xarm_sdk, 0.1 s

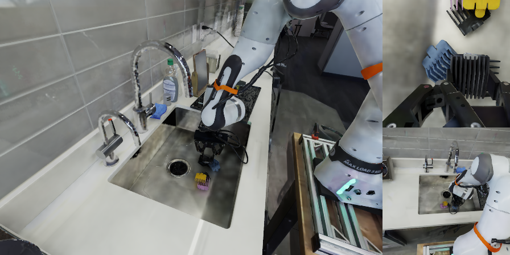R 460 -50 44, -7 17 -98, 99 16 -5, 45. Camera 337 568 688, 26 -75 -60, -93 -37 5
arm.set_servo_cartesian([460.4, -50.1, 43.8, -177.3, -10.1, 98.7])
arm.set_gripper_position(435)

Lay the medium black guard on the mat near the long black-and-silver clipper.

arm.set_servo_cartesian([457.5, -56.8, 79.8, -177.4, -9.6, 99.1])
arm.set_gripper_position(45)
